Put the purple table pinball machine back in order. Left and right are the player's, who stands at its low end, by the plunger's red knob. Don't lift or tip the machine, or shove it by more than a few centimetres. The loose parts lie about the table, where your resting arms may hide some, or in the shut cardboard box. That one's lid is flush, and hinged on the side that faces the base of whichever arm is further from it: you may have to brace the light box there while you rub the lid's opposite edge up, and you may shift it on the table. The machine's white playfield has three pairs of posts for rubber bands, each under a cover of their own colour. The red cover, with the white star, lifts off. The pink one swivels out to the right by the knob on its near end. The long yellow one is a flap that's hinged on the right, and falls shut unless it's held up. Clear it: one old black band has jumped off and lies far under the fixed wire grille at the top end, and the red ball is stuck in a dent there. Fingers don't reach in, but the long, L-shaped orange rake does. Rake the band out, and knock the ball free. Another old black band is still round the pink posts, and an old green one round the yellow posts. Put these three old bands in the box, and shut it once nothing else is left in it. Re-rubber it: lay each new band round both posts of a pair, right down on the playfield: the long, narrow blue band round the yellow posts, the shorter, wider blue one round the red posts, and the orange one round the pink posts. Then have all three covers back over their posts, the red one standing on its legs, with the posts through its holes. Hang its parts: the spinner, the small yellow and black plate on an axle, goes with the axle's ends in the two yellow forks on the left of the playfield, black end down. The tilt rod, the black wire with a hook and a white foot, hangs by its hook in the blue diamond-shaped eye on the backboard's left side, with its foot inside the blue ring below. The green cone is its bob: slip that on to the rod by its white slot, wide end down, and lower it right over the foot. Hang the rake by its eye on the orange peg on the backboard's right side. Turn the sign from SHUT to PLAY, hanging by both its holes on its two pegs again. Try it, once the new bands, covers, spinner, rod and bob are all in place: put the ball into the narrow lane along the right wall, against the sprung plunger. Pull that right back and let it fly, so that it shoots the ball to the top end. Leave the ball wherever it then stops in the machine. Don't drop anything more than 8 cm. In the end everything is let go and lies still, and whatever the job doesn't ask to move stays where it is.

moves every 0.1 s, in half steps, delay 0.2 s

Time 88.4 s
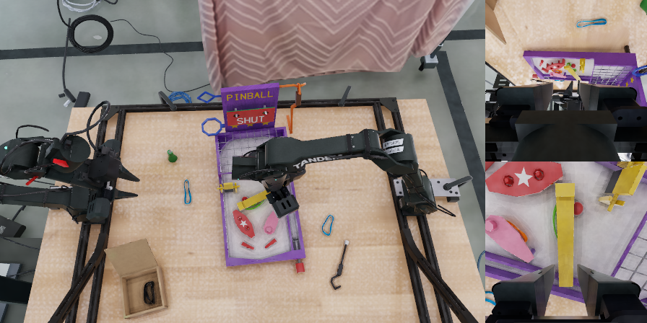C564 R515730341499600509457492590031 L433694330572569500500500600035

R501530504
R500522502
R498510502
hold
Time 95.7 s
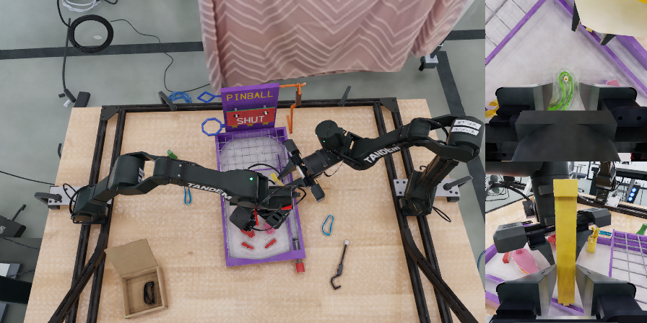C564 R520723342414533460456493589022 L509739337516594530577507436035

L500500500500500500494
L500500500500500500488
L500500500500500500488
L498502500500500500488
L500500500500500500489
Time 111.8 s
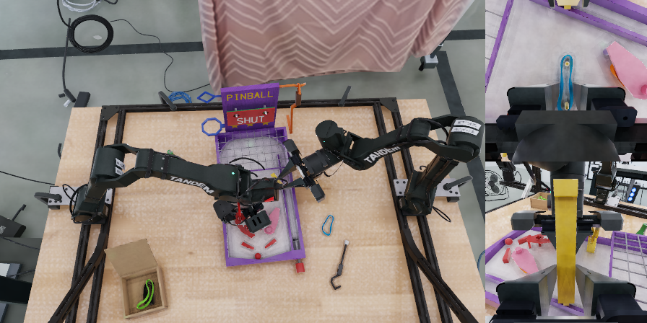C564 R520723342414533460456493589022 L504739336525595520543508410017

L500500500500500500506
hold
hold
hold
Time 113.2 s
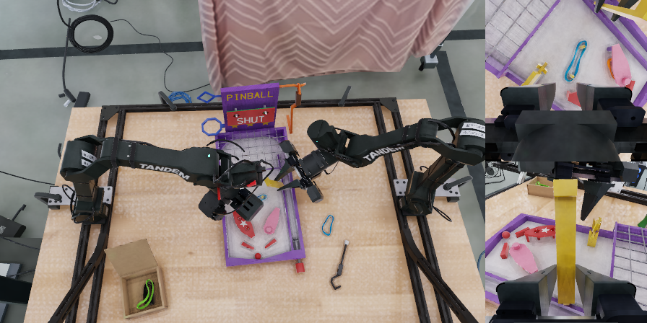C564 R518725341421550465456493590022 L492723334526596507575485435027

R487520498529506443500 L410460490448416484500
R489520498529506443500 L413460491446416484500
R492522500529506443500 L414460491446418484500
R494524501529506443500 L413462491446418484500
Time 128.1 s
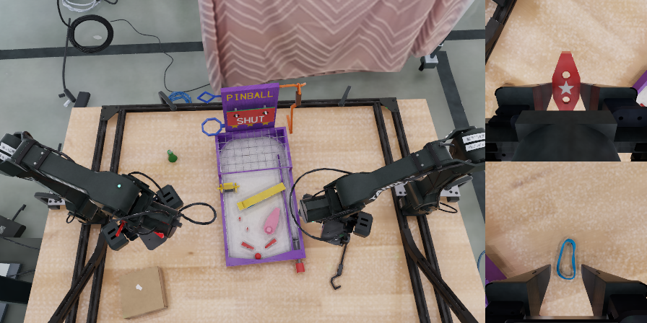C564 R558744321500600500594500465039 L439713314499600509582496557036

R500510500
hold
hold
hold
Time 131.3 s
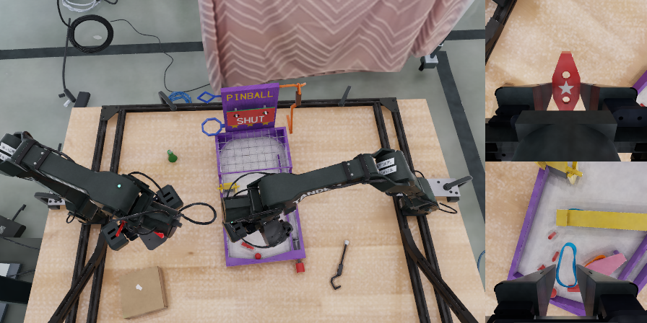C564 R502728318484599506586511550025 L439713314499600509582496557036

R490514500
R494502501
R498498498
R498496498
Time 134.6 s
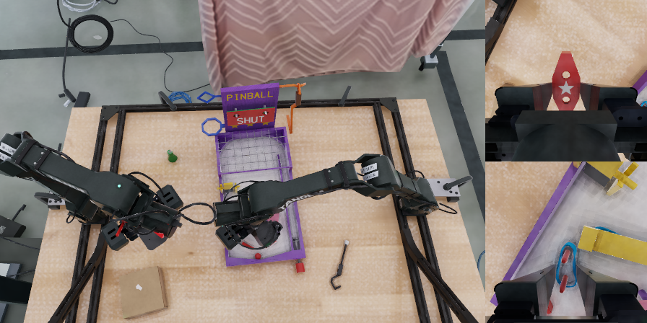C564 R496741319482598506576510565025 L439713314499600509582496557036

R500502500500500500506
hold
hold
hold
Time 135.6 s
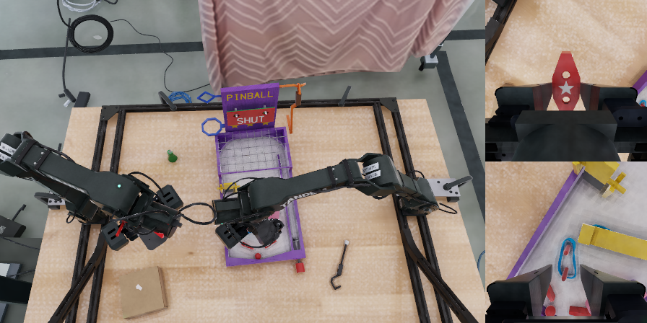C564 R497735319483598506576509565035 L439713314499600509582496557036

R576508464510538498500 L518502500
R597516454512548498500 L535506503
R612520447514556497500 L577510505
R613520444512556498500 L607514507
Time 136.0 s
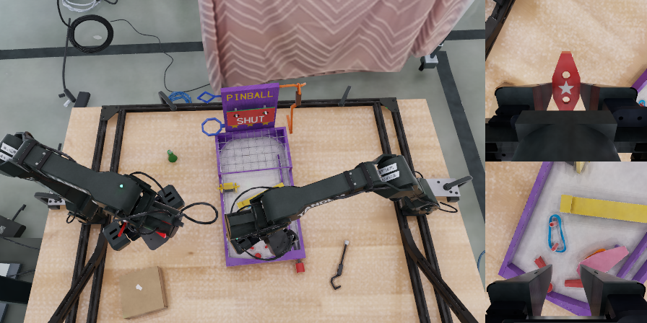C564 R508730313485598515586505551035 L441713314499600509582496558036

R615520444512556498500 L624516509
R615518444514556499500 L627516511
R617520444514558497500 L629516511
R617520444514558497500 L630516508
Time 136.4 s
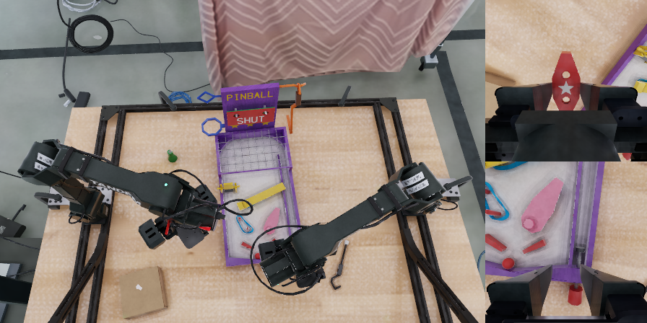C564 R531734302495596529599501514035 L462717315498600508582497558036

R606516448514552497500 L620516508
R598516451512548498500 L610514508500500498500
R569510466508532498500 L581522508
R545506479504522499500 L559530508
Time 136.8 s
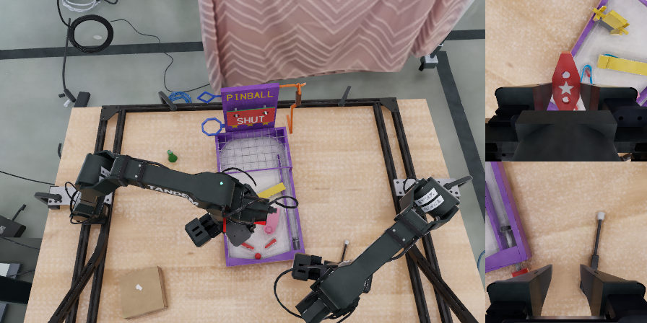C564 R554737291509592538597500477035 L487720317499600508582496558036

R516502491502510500500 L528536507
R505500497 L509536504
L500522502
L500506502
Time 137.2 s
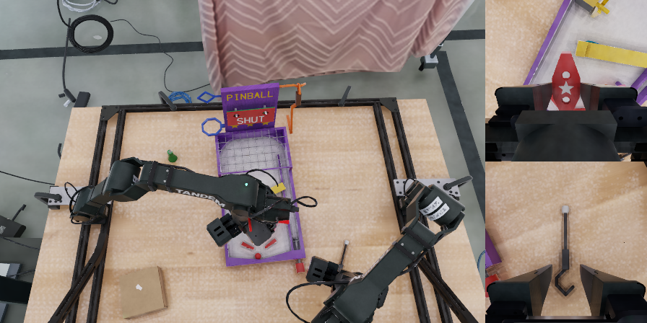C564 R562739287514591540593501464035 L497727318499600508582496558036

hold
hold
hold
hold
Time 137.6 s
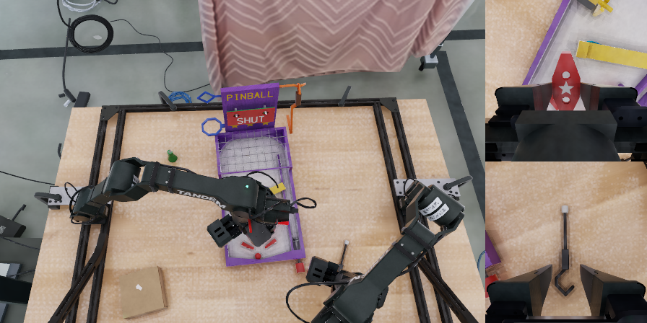C564 R562739287514591540593501464035 L497729318499600508582496558036

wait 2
L500516502
L500530502500502500500
L501538504
L501536504
L500530502
L500522500
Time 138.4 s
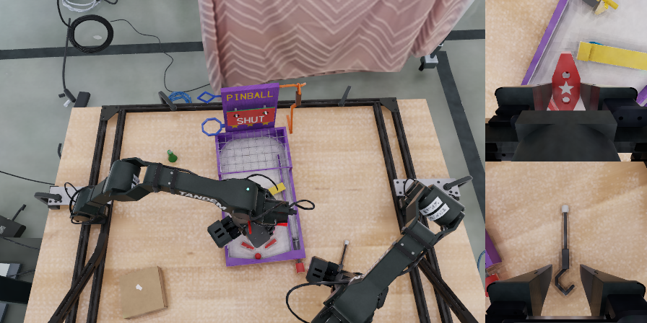C564 R562739287514591540593501464035 L497734319499600508582496557036

L500512502
L500504500
hold
hold
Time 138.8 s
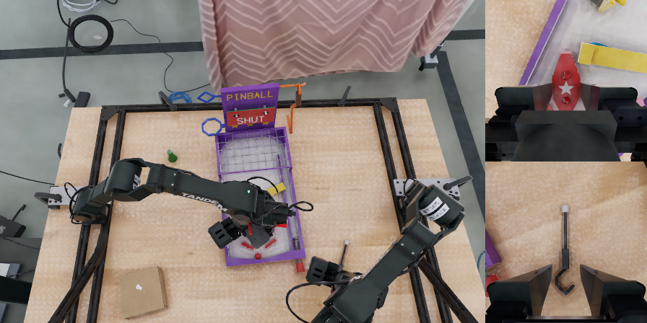C564 R562739287514591540593501464035 L497737319499600508582496557036

hold
R500500502500500500494 L500500502500500500514
R498500500498500500494 L500500502500500500512
L500484498500500500508
L499468496
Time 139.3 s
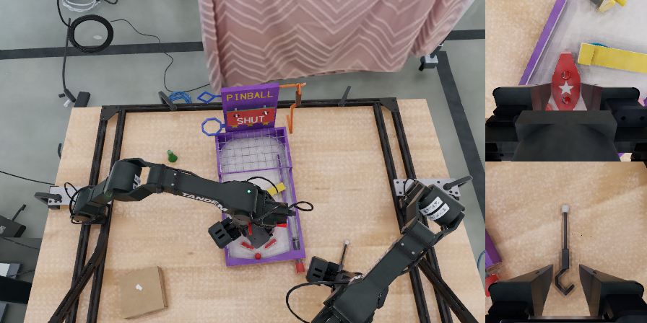C564 R562738287514591539593501464031 L497738319499600508582496557043

L493454497497498496500
L482446500497494495500
L456452505491482486500
L435460509485474478500
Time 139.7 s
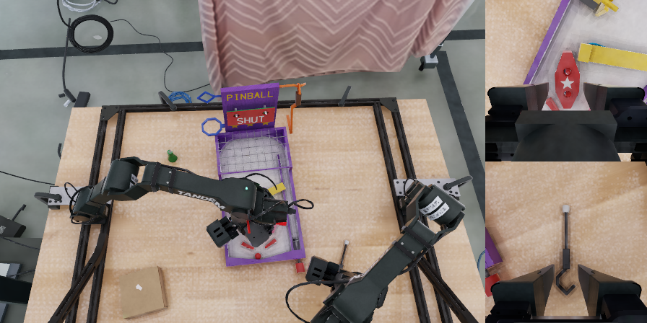C564 R562738287514591539593501464030 L496731319500600508582496557047

L413458514480464469500
L401450516479460466500
L393448518478458464500
L395446517478458464500
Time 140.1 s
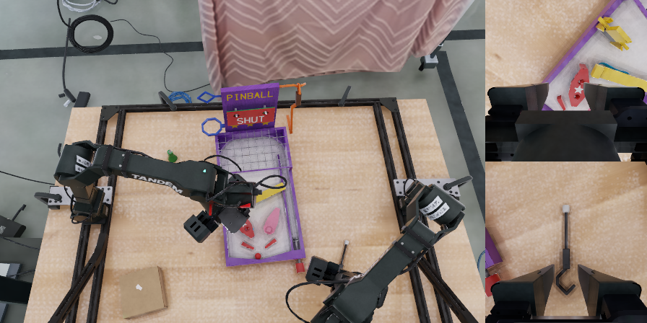C564 R562738287514591539593501464030 L484723321513599500571490570047

L393446518478458464500
L395446517478458464500
L394446520476458464500
L394446520476458464500
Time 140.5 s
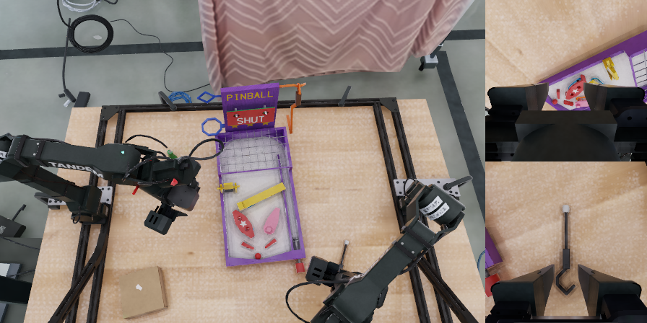C564 R562738287514591539593501464030 L461709325542590494540487591047

L404452518481462467500
L415456515482466471500
L441470512488476480500
L461482508493484487500
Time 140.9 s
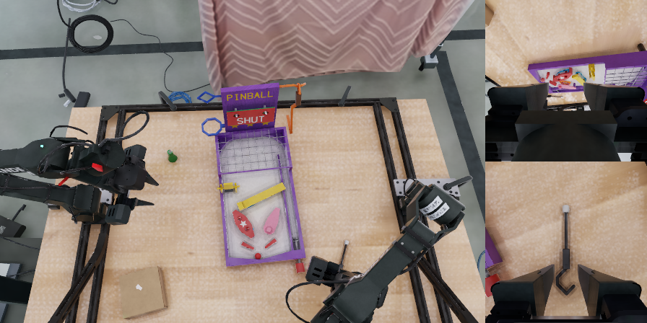C564 R562738287514591539593501464030 L441698328564577497510495599047

L482492504497494495500
L495498503
hold
hold
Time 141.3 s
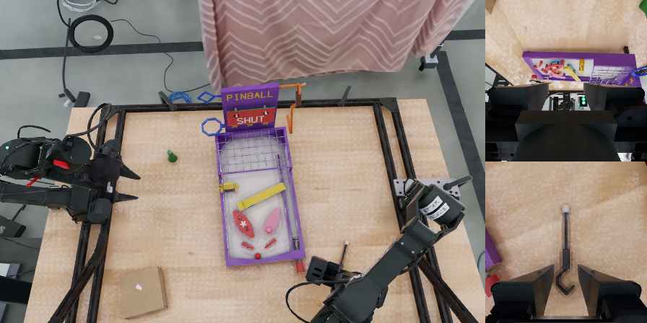C564 R562738287514591539593501464030 L433694330572570500500500600047

hold
hold
R503510505
R504520509
R505532515500502500500
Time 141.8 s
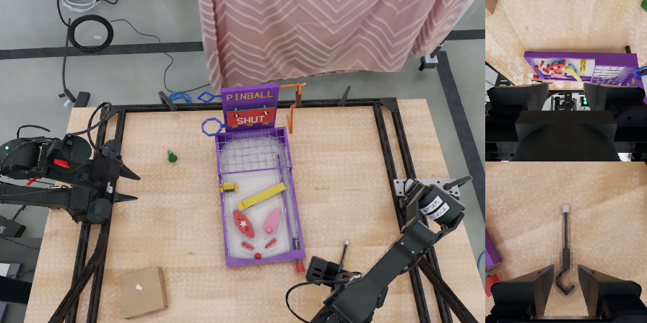C564 R562739288514591539593501464030 L433694330572570499501500600047

R503538516
R505530513
R504520507
R501510504
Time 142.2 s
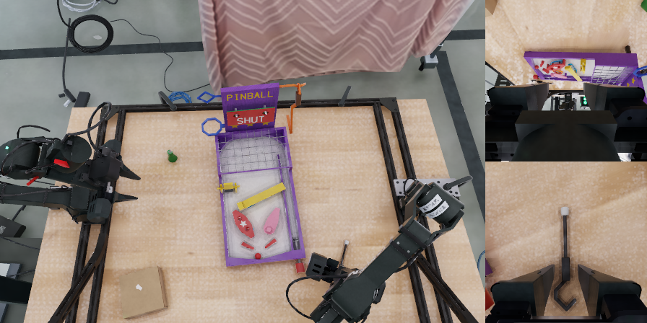C564 R563745290515591539593501463030 L433694330572570499501500600047

hold
hold
hold
R500500502502502500492
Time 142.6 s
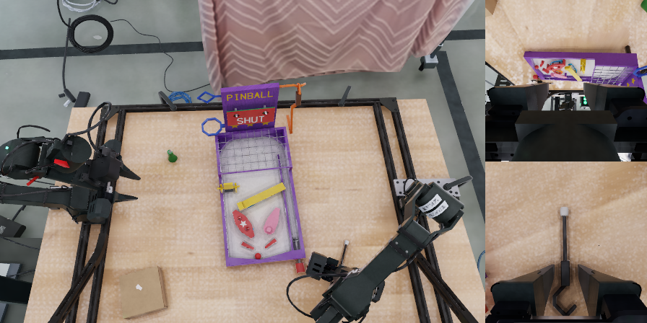C564 R563746291515591538593501463030 L433694330572570500501500600047

R500500500502502500492
R500500500500500500484
R498500500500500500486
R500500500500500500488
R500500500500500500492
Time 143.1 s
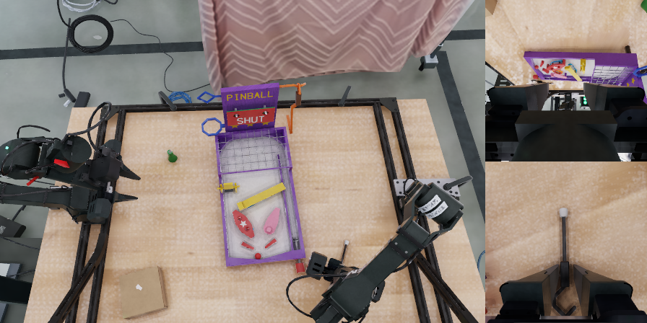C564 R564746291515591539593500463014 L433694330572570500501500600047

R498500498500500500495
R500500500500500500495
hold
hold
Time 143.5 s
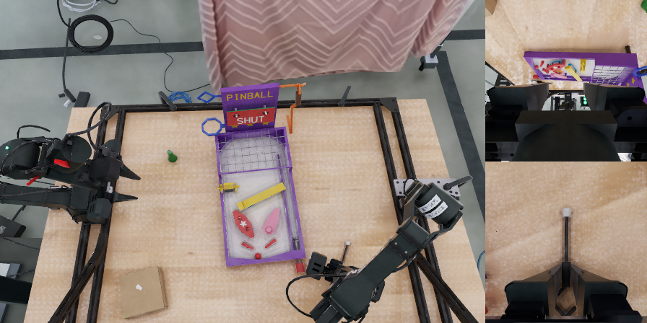C564 R563746291515591539593501463011 L433694330572570500501500600047

hold
hold
R502482500
R502464502
R490452500496494501490
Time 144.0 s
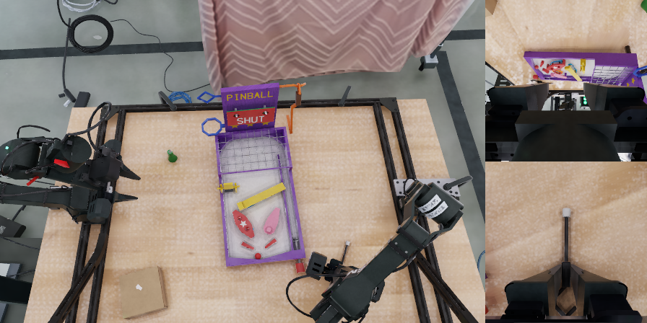C564 R563746291515591539593501463011 L433694330572570500501500600047

R480448500494490501490
R447454501485472505490
R422462499477458509490
R394464499469440510490
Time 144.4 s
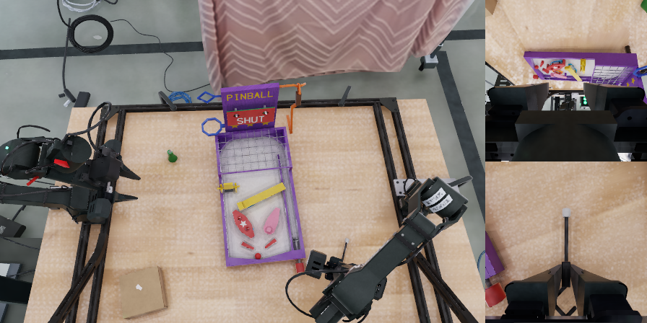C564 R561738291513592537595500468011 L433694330572570500501500600047

R381460498467432511490
R370464492475420515490
R371472486481414518490
R373486479492410520490
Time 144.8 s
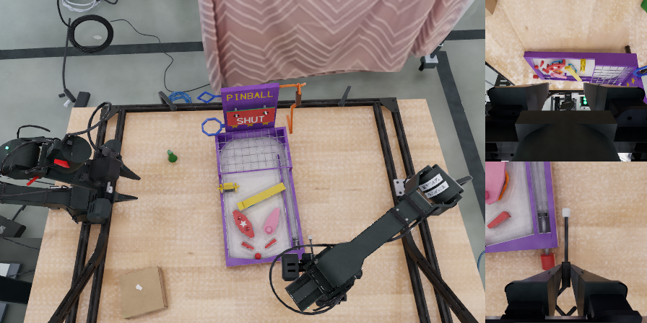C564 R539731291496598519600503509011 L433694330572570500501500600047

R373492477500408520490
R381506475510406520490
R389514474517406521490
R401520473525410521490
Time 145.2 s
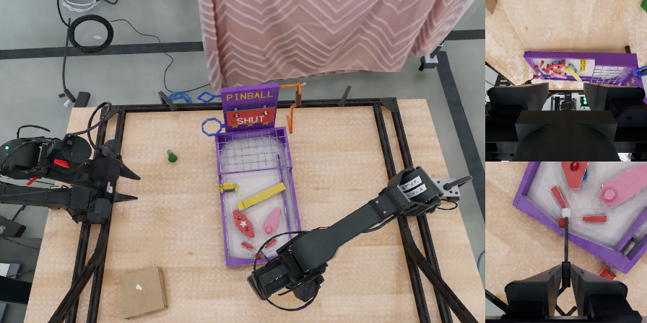C564 R514730287477597505574515565011 L433694330572570500501500600047

R407524472529414523490
R426526476526430519490
R443526481521446514490
R465536489512470508490
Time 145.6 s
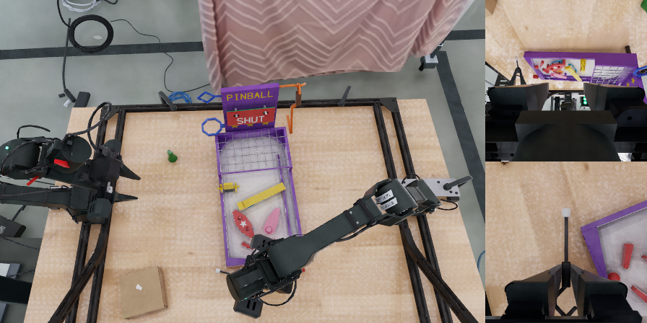C564 R495735282463593500520508598011 L433694330572570500501500600047

R480550494505486505490
R493542497
R498530498
R500510498
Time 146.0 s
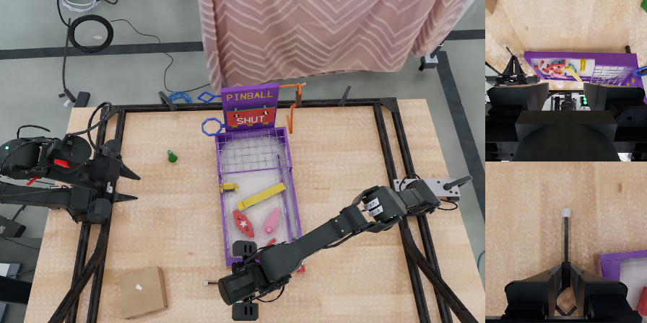C564 R489744280458591499500501600011 L433694330572570500501500600047

hold
hold
hold
R498498500500500500514 L512510489501498504495
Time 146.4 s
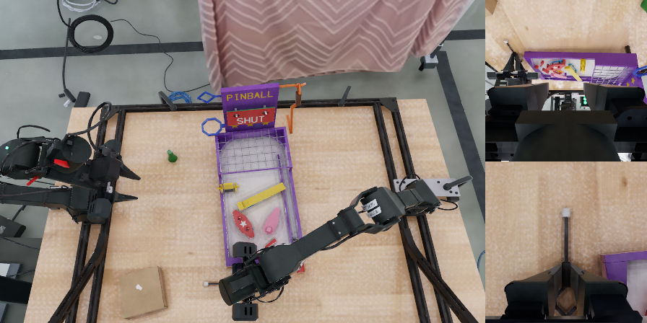C564 R488746280458591499500501600011 L433694330572570500501500600047

R500498498500500500511 L524518479500498508495
R500480500500500500508 L552538455498498521492
R500464502 L571554439498500529492
R507446505494506501500 L583564424501502533492
R514440507490510500500 L585562426499498533492
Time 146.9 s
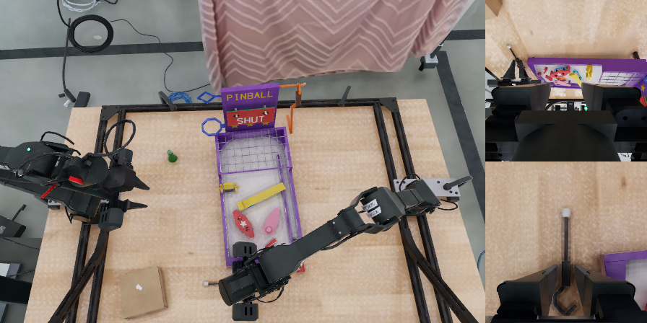C564 R489745280458591499500501600021 L440700324564577499501500600039

R537452521477530499500 L584562422499500533493
R558464533465548499500 L584562424499500533500
R579466545451568498500 L586562421499500533500
R588460550442576497500 L586562421499500535500
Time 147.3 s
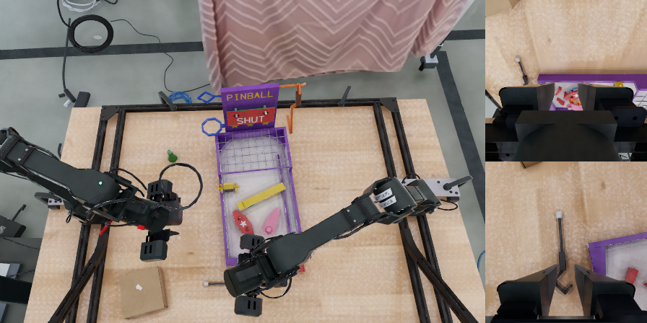C564 R494734283458591496514511598021 L458714309542591500501499600029

R593458555440580498500 L586560421499500535500
R593458555440580498500 L586560421499500535500
R595456554440580498500 L579556427500500531500
R595456554440580498500 L572552434500500529500
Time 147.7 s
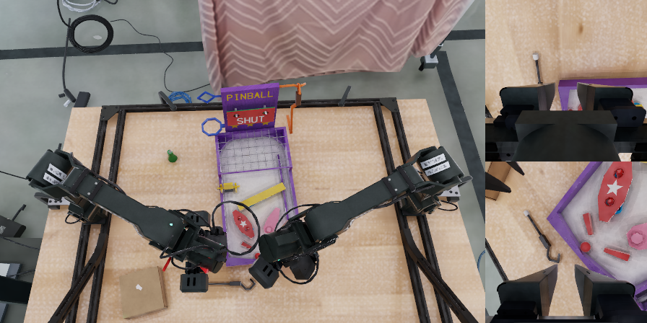C564 R511726293454587486560543567021 L475727293519598500501500600029

R593456557440582498500 L550534453498500521500
R591456557440582498500 L530522469498500513500
R591456557442580497500 L514510487
R594456559442580497500 L505502495
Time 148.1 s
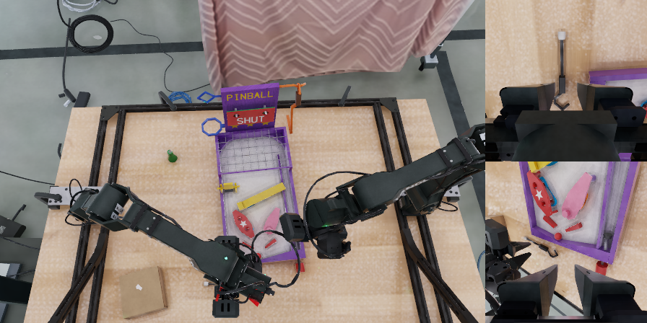C564 R530716305444581481582557503021 L487737282501600500501500600029

R596456558442580497500
R594458559440582498500
R594456559440582498500
R594456559442582497500
